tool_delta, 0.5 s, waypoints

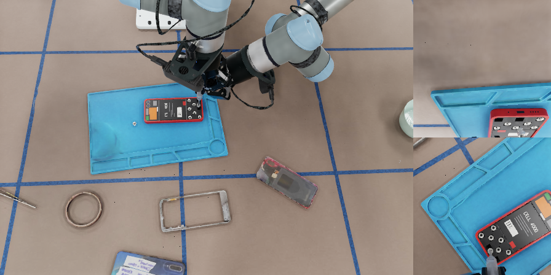R 21 689 445, -1 100 0, -88 -1 48, 15. L 22 756 486, -72 69 -4, 6 0 -100, 22. Camera 805, 5 91 41, 100 -5 0

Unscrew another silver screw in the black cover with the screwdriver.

R501499491500500499485 L485501485500500500499
